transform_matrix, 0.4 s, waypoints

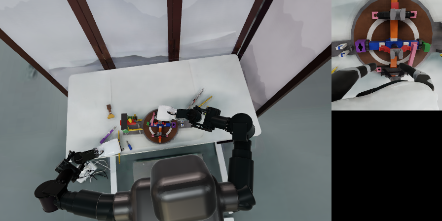R 413 21 133, 2 1 -100, 13 99 2, 35, tips -31 128 185, -37 178 193, -34 130 137, -57 133 135, -75 133 133. L 281 297 40, 0 -5 -100, 4 -100 5, 22, tips 47 129 181, 53 167 189, 48 129 136, 70 130 131, 89 132 128. Camera 40 19 1244, 36 -2 -93, -8 -100 -2
right matrix: -0.992 0.129 0.015 0.413 0.129 0.992 0.014 0.021 -0.013 0.016 -1.000 0.133; gripper: 0.035; thumb: -0.031 0.128 0.185; index: -0.037 0.178 0.193; middle: -0.034 0.130 0.137; ring: -0.057 0.133 0.135; little: -0.075 0.133 0.133
left matrix: 0.999 0.045 0.001 0.281 0.045 -0.998 -0.050 0.297 -0.001 0.050 -0.999 0.040; gripper: 0.022; thumb: 0.047 0.129 0.181; index: 0.053 0.167 0.189; middle: 0.048 0.129 0.136; ring: 0.070 0.130 0.131; little: 0.089 0.132 0.128

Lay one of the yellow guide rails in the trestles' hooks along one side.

right matrix: -0.992 0.127 0.015 0.413 0.128 0.992 0.014 0.021 -0.013 0.016 -1.000 0.133; gripper: 0.040; index: -0.036 0.177 0.193
left matrix: 0.999 0.038 0.016 0.289 0.038 -0.999 -0.034 0.298 0.015 0.034 -0.999 0.038; gripper: 0.019; index: 0.053 0.168 0.189; ring: 0.069 0.130 0.131
